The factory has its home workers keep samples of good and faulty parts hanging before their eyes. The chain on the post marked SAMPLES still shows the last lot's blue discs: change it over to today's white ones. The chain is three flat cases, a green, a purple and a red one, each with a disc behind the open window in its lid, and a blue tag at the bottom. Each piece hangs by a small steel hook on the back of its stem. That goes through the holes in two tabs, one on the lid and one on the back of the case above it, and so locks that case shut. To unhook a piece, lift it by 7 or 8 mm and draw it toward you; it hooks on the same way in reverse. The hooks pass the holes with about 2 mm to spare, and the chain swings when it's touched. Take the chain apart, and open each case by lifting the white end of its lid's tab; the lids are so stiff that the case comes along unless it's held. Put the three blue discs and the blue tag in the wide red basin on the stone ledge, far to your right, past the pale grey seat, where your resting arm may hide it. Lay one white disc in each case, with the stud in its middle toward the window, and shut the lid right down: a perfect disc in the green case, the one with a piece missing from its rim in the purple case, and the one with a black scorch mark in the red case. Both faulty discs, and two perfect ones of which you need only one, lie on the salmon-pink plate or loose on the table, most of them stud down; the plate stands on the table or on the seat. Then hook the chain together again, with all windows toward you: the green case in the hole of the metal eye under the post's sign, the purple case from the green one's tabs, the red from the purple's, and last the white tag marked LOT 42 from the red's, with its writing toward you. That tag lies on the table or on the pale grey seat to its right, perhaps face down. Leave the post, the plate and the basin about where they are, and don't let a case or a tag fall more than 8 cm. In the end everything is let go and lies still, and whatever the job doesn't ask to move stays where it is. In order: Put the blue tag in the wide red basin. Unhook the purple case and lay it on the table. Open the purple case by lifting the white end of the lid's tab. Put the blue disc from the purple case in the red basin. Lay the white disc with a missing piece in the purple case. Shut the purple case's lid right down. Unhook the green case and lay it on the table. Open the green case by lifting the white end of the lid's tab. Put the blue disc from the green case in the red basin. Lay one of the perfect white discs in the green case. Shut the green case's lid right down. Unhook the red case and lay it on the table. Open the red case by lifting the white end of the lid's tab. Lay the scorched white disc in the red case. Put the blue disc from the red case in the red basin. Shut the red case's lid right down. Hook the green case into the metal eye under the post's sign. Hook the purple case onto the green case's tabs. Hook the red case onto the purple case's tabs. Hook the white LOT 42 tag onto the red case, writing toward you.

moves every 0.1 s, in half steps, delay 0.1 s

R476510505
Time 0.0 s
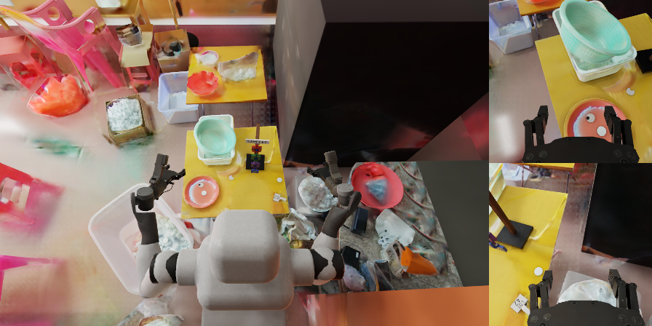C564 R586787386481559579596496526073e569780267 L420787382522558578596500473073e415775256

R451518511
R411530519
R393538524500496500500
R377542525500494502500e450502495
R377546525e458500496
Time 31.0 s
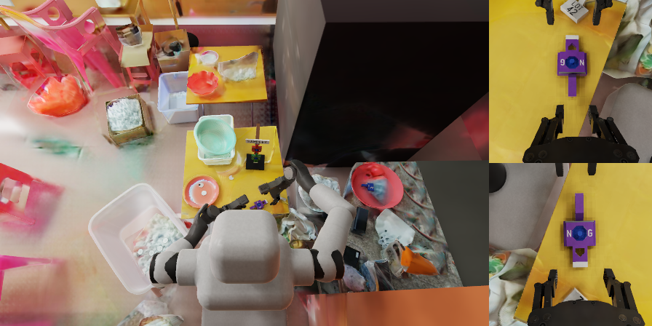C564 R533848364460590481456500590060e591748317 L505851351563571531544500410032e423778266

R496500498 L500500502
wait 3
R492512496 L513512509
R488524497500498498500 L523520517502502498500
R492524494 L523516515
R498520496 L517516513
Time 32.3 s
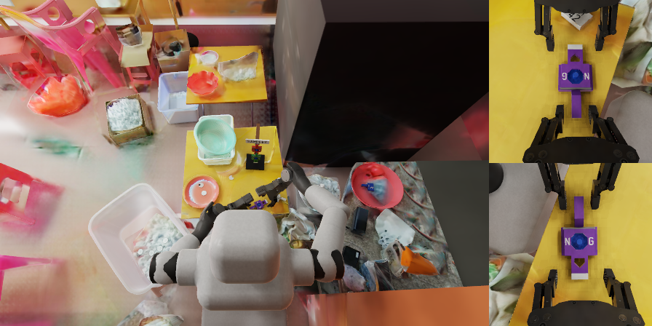C564 R530854363460590481456500590060e586751318 L512856355565570531543500410032e429780271

R502512500 L512504505
R502512500 L510504505
R502510498 L508502504
R504506498
R504502500
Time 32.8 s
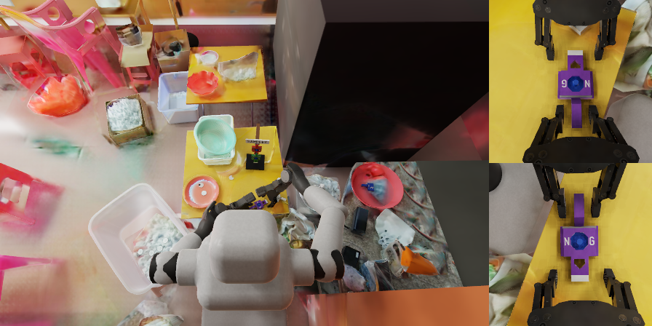C564 R530856363460590481456500590060e585752318 L514857356565570531543500410032e431780273

R502502500 L500502500502500500468
L500500500502500500468
L500502498500500500481
R504502500 L500502498498500500489
R504502500 L500502498498500500489
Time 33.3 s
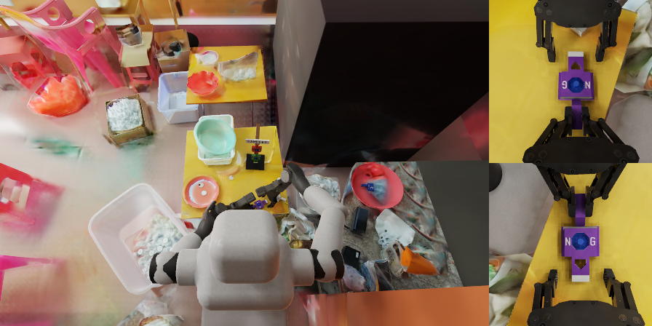C564 R530856363461590480456500590060e584752318 L514856357565569531543501410012e431780273

L500502498500500500489
R502502500498500500460 L500504498
R502502500498500500460 L500504498
R502500500500500498466 L498504496
R502500500500500498484 L498504496
R502500500500500500492 L498504496
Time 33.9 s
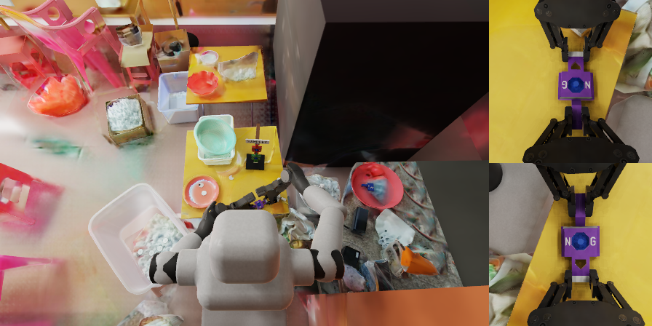C564 R530857363461590480456501590022e584752318 L514856357565569532543501410012e431780273

R502500498500500500492 L498504496
R502500500500500500492 L498504496
L498504496
L498504498
L498504498
R500482500498500504490 L498504498
R500466500494500508490 L498504498
R492452498495498512490 L496504498
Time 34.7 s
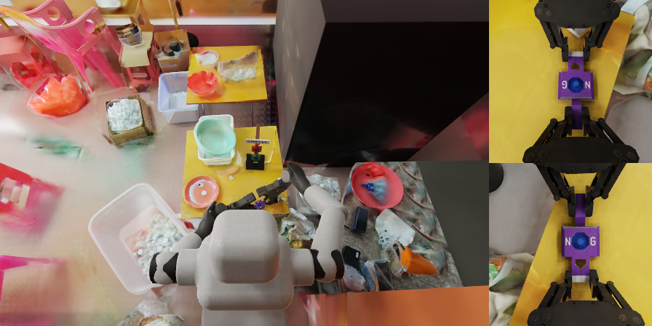C564 R531856363460589479457502590022e585752318 L515856356566568531542500409012e431780273

R480448499495498514490 L490506501
R472452494495498516490 L490508501
R463454490495498516490 L490506503
R457458486495498514490 L494504500
R455464484495498514490 L498502502
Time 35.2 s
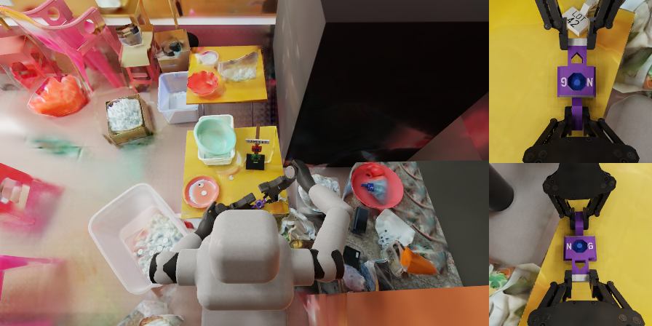C564 R527845361450583475457502590022e589750317 L514857356565569531543500410012e431780272

R453470481495498516490
R449476479495498516490 L502496504
R444484473493498516490e492500504 L502496502
R438488469493496516490e486502507 L504496502
R444500471495496512490 L506496502
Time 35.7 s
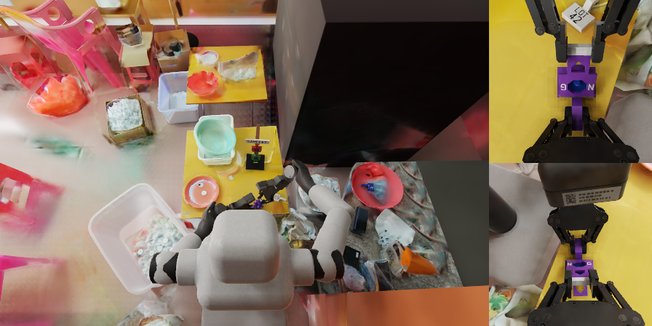C564 R518840358441575471457501590022e589750317 L513857356565570531543500410012e431780272

R455506474495498510490 L506496502
R465508478494498508490 L506496500
R477506485496498506490 L506496500
R481508487 L506496500
R483508487498500504490 L506496500
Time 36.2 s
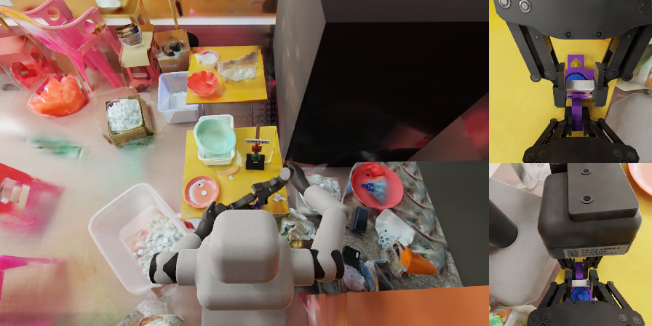C564 R511840355437571468456501590022e586752317 L513857356565570532543501410012e431780272

R481510487 L506496500
R485510489496500504490e490500507 L506498500
R485510489e488500507 L506498500
R489512491498500502490 L506498500
R492510492 L504498500
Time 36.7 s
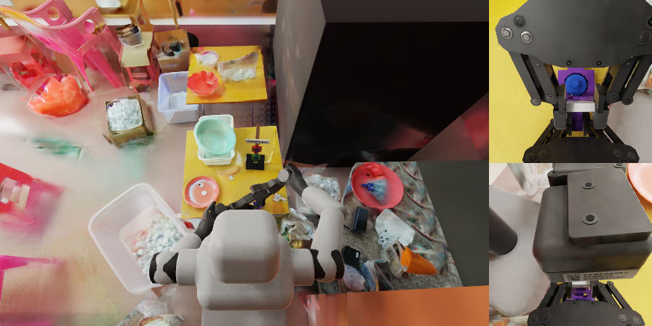C564 R508842353434568467456501590022e584752318 L513857356564570532543501410012e431780272

R496508494 L504498500
R500506496 L506498500
R500506496 L504498500
R500506496 L504498500
R500506496 L504498500
R500506496 L504498500
R500504496 L504498500
R502504496 L504498500
R502506496 L504498500500500500519
R500504496 L504498500500500500519
R500504498 L502498500500500500515
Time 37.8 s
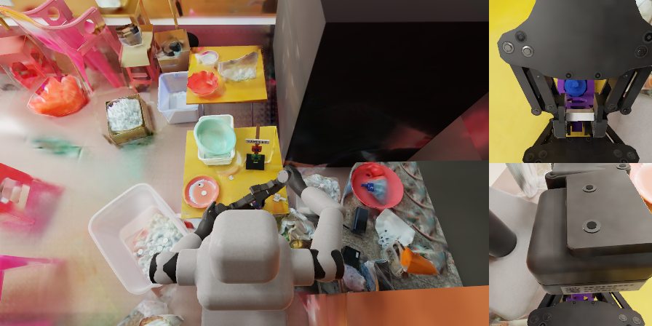C564 R507842352434568467456501590022e583753318 L514857356565569531543501410020e431780272

L496500502
L494500502
L494502502
L494502502
R500500498500498500517 L482488497
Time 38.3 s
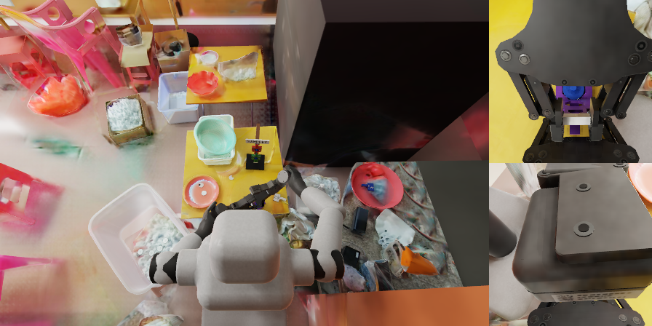C564 R507843352434568467456501590022e583753318 L514857356565569531543501410029e431780272

R500500498500498500517 L469474490
R516498507500500500513 L462472494500498500508
R531494516 L464476498498498500508
R539496522505502490500 L463482514498488502505
R535498524511502479500 L461486526498480502500
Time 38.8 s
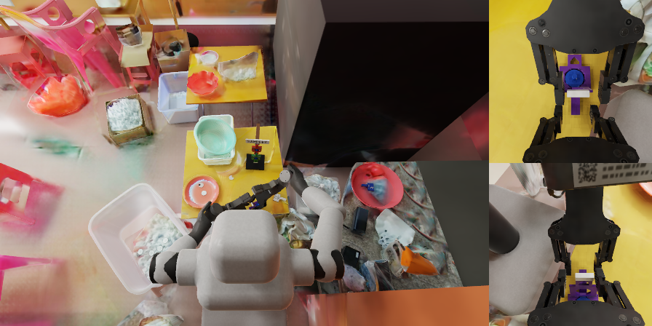C564 R511843353435569467456502590037e584752318 L508852355564570532544500410036e426779269

R531502518518498467500 L446488545496466502500
R529506516522498459500 L431488564494456504500
R525502515522496461500 L424482576492450504500
R523504513520496463500 L421480585492446504500
R519504511516498469500 L431478594488446509500
